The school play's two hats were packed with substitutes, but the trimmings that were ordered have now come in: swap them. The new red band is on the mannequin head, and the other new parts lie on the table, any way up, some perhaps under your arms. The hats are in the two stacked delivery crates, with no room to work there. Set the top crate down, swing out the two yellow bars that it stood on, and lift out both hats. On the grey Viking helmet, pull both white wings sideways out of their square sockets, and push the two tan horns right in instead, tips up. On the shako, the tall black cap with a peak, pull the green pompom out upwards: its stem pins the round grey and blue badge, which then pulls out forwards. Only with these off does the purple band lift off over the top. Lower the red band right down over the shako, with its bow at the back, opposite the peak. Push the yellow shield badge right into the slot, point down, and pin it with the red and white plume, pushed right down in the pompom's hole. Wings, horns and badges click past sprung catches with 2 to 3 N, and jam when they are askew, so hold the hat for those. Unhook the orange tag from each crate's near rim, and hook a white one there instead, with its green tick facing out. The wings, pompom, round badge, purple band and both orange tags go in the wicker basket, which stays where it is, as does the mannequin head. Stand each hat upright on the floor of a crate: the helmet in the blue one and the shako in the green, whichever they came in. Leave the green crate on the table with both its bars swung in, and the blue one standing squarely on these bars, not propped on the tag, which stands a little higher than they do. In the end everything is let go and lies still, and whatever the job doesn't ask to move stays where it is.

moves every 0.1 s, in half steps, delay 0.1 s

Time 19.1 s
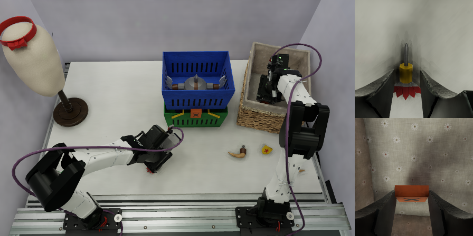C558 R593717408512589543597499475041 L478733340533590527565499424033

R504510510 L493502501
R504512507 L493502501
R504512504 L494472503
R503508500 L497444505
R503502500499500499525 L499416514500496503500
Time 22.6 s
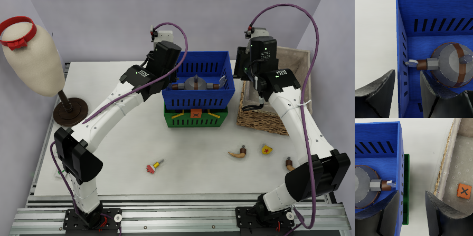C558 R553659402496550586600506501034 L487661401504547588600496497033

R484466501519506507500 L486476505506494492500
R485470498518506505500 L489478502505494493500
R483472496518504505500 L492482497504498496500
R483466496518504505500 L496482496
R485464498518504505500 L497484494
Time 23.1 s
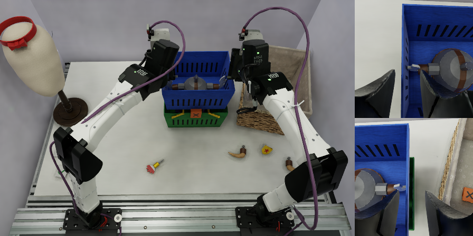C558 R549661403496548588600506501034 L486660402502546589600493501033

R485464498517504507500 L497486494
R489464497517504507500 L497488494
R495466494514504506500 L499494496
R500466494512504505500
R502464493512504505500 L501506499
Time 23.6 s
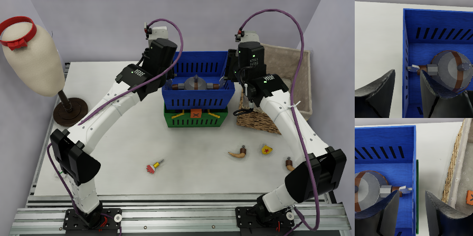C558 R547661403496545589600506502034 L485657402503544590600492501033

R502462493512504505500 L503508500
R502464493511504506500 L503506500
R499466493510504505500 L503504500
R499474496508502503500 L501504501
R499488499 L503504500
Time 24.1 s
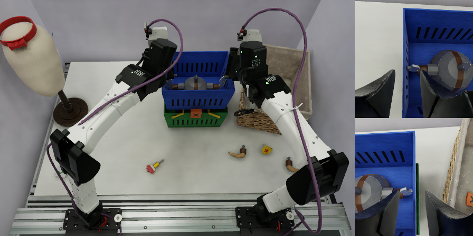C558 R547657403497541591600508500034 L485657402503544590600492501033

L501504501
R501504501 L503504500
R500506500 L501504501
R500508500 L501504501
R500506500 L501504501
R500506500 L503504500
R500506500 L503504500
R500506500 L503504500
R500506500 L503504500
R500506500
R500518506 L500512506
R501530513 L499522511499498499500
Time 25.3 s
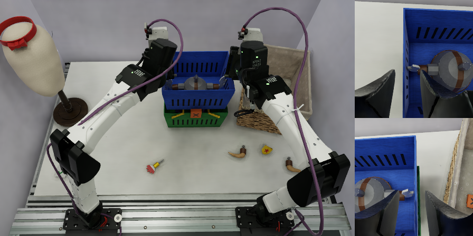C558 R547656403497540592600508500034 L485657402503544590600492500033

R499542520500498503500 L496532517500496497500
R500544527 L496540522502496496500
R498542531 L494546527502496496500
R497540532504496504500 L497540527503496495500
R495536531505496503500 L500532524505498493500
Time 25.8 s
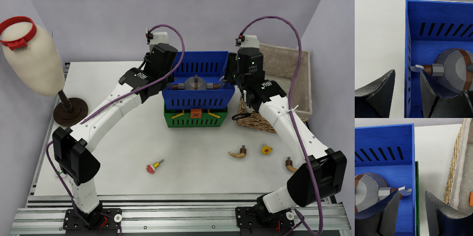C558 R547664404497541591600508500034 L485664403501545589600494502033

R494536529 L503528524505498493500
R493528525 L502524520505500493500
R494520524 L500518518506500495500
R495514521 L502516514504500496500
R496512517 L502510511
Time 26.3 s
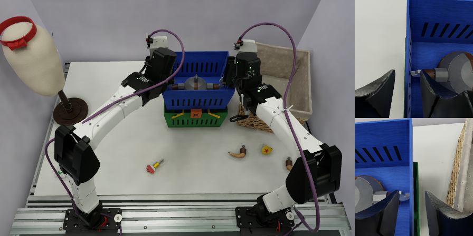C558 R547670407497540592600509500034 L485670406501544590600492502033

R496510514 L501500510
R497510511 L500502508
R497510511 L498504507
R497510511 L498506507
R498512510497496500482 L497506505500500497483
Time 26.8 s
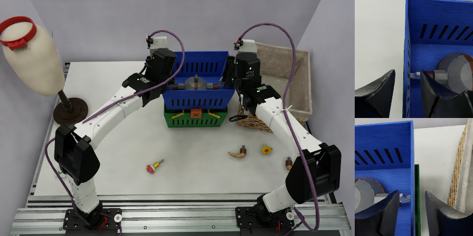C558 R547669407496539592600509500034 L485669407502543590600492502033

R497510508497498500482 L498506504499500499483
R498506504499498499486 L500504503499500499487
R496504501
R496504501
R497504500
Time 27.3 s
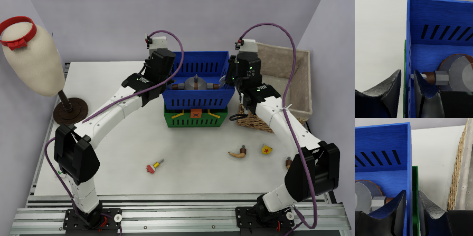C558 R548670409496538592600510500016 L484670407502543590600491502017

R497504500
R496504498497498500484 L501500501500500500483
R497504500497498500484 L500498500501500499483
R497504497497500500490 L500496500501498499490
R500504497 L500496500
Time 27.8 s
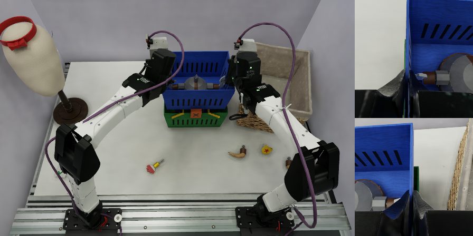C558 R547670409495538592600509501004 L485671407502544590600492502004

R500504497 L500496500
R500504497 L500496500
R500490497 L500482500
R500476497 L500466500
R500456497 L500446500
R500436497 L500428500
R490426495 L490420498
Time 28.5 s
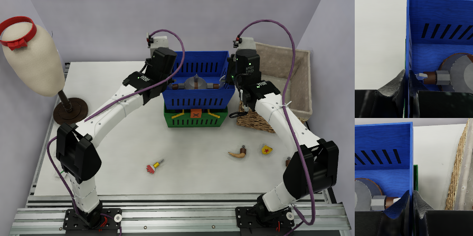C558 R547670409496543590600507501004 L485670407501546589600493502004

R482418498510502505497 L482416498507500493497
R466418498515500508497 L466418498509500492497
R453420499516500509497 L456422499512500492497
R443426500519502510497 L446424497513500491497
R441424500522502513497 L442420495516498488497
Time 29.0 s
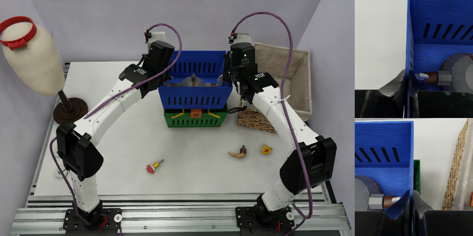C558 R544668408498549587600504501003 L481668407500550586600496502004

R443422500523500511497 L445420493519498488497
R462426502523500511497 L464426492519498488497
R471430504522500510497 L473430494518500487497
R476432503522502510497 L479432497518500487497
R473432503522502510497 L478434496519500485497
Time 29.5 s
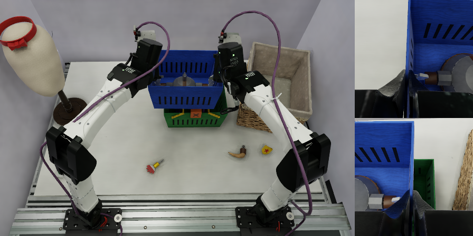C558 R536667407497549587600505501003 L473666406499551586600497503004

R471430504522500510497 L475430496521500487497
R471426504523500511497 L475426496521500487497
R476424506523502511497 L477424499523500487497
R478426506523502511497 L482426500523500487497
R484428506523502511497 L487428501521500487497
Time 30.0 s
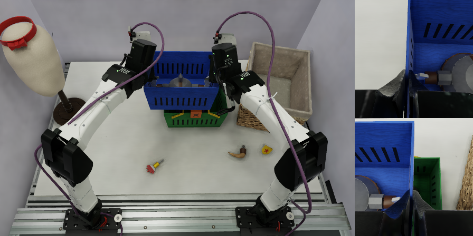C558 R532667406496549587600504502003 L469667405499552585600497503004

R488430508523502511497 L491428502522500488497
R494428508523502511497 L497428503522500488497
R494428508523502511497 L497426503522500488497
R494428508523502511497 L497426503522500488497
R494428508523502511497 L497428503522500488497
R494430508522502510497 L498430504521500487497
R497436508521502511497 L501436504521500487497
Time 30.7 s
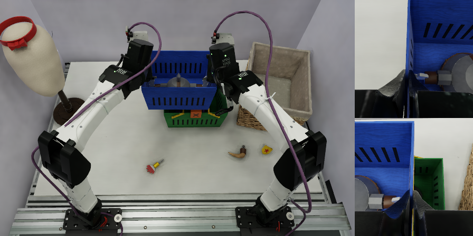C558 R530666406496548588600505503003 L467665405499551586600497503004

R503448506516504509497 L505450506516500488497
R507462505512504508497 L511466506512500489497
R507476502508504506497 L511484506506500492496
R507488502504504504497 L510496505502500493496
R504494502 L507502502
